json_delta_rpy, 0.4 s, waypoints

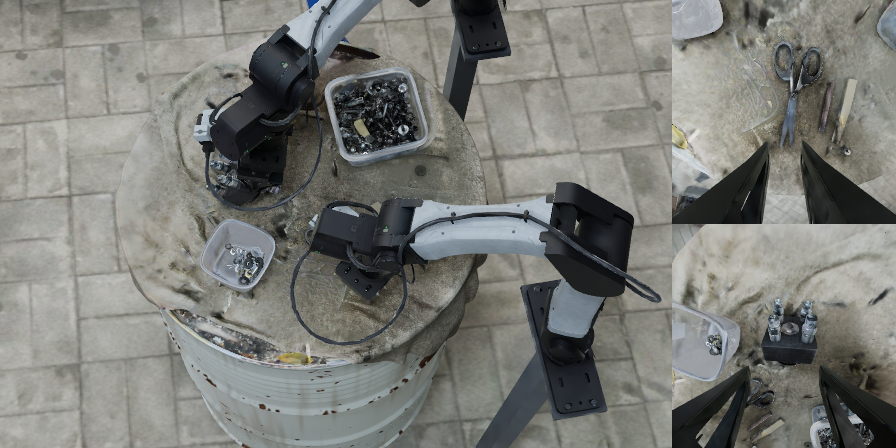R 416 -17 102, 24 4 -97, -20 -98 -9, 74. L 278 162 72, 9 -23 -97, -77 -64 8, 35. Camera 409 686 1533, -6 -38 -92, -99 16 0

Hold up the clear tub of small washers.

{"right": {"position": {"x": -13.5, "y": 71.9, "z": 16.9}, "rotation": {"roll": -7.9, "pitch": -13.8, "yaw": 39.7}, "grip": 0.37}, "left": {"position": {"x": 5.7, "y": 70.4, "z": 33.3}, "rotation": {"roll": 12.2, "pitch": 5.4, "yaw": 33.4}, "grip": 0.41}}
